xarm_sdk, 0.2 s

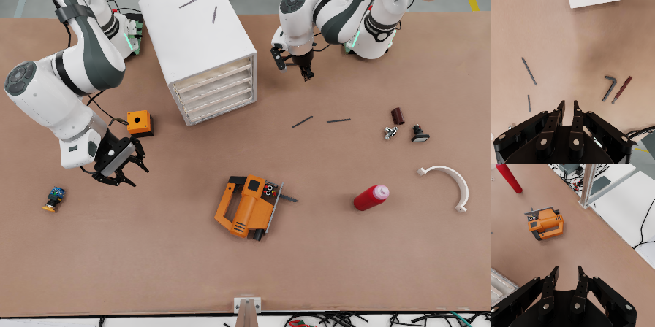R 630 -281 257, 23 30 -92, 79 -61 0, 45. L 194 236 95, -5 27 -96, -95 -30 -4, 23. Camera 868 15 1010, -34 -1 -94, 1 100 -1
right.set_servo_cartesian([630.4, -280.6, 256.7, 179.9, -22.4, 52.4])
right.set_gripper_position(431)
left.set_servo_cartesian([194.1, 236.1, 95.4, -177.9, 15.9, -71.8])
left.set_gripper_position(215)

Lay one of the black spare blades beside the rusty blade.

right.set_servo_cartesian([630.4, -280.6, 256.7, 180.0, -22.3, 52.4])
right.set_gripper_position(428)
left.set_servo_cartesian([277.2, 227.6, 94.7, -180.3, 13.6, -64.3])
